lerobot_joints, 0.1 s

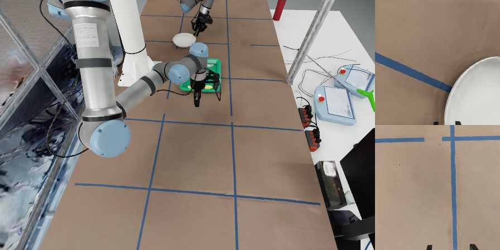R joints 44 -84 119 -91 119 57, 404 -371 160, 0 -1 -100, 0 -100 1, 47. L joints -44 -93 -97 -113 -140 11, 342 447 44, -33 -16 -93, -84 -39 37, 23. Camera 435 -1116 982, -7 58 -81, 100 9 -2
{"right_j1.pos": 44.3, "right_j2.pos": -83.5, "right_j3.pos": 119.2, "right_j4.pos": -90.6, "right_j5.pos": 118.5, "right_j6.pos": 56.8, "right_grip.pos": 53, "left_j1.pos": -43.9, "left_j2.pos": -92.5, "left_j3.pos": -96.8, "left_j4.pos": -112.6, "left_j5.pos": -140.5, "left_j6.pos": 10.6, "left_grip.pos": 26}

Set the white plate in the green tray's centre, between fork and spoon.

{"right_j1.pos": 44.3, "right_j2.pos": -83.5, "right_j3.pos": 119.2, "right_j4.pos": -90.6, "right_j5.pos": 118.5, "right_j6.pos": 56.8, "right_grip.pos": 53, "left_j1.pos": -43.2, "left_j2.pos": -92.8, "left_j3.pos": -95.8, "left_j4.pos": -113.8, "left_j5.pos": -140.1, "left_j6.pos": 9.8, "left_grip.pos": 26}
